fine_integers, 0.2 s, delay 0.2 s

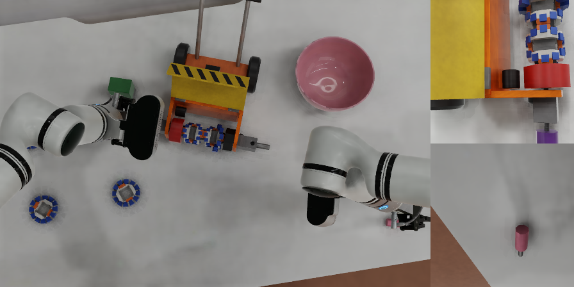R 212 -367 74, -18 -65 -74, 97 -26 -1, 24. L 461 118 46, 29 -21 -93, -87 34 -35, 20. Camera 152 9 975, 25 -4 -97, -15 -99 0
21228,-36721,7395,20440,15730,-8061,2368,46110,11838,4602,-16552,24659,-5160,1999

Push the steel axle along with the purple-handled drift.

25970,-34469,7393,21678,16357,-6437,2402,47174,14895,4632,-16709,24531,-5088,0
